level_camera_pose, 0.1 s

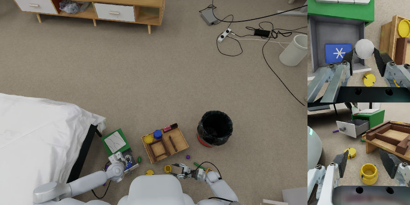R 114 1423 246, -93 27 26, 30 12 95, 62. L -214 1387 318, 11 87 48, 83 -34 44, 38. Camera 1562, -1 87 50, 100 1 0
R529856311407527526530512595062 L446847330511587548583466544038

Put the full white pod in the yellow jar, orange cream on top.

R525849314405518523526514596062 L451844328525583549577452542000
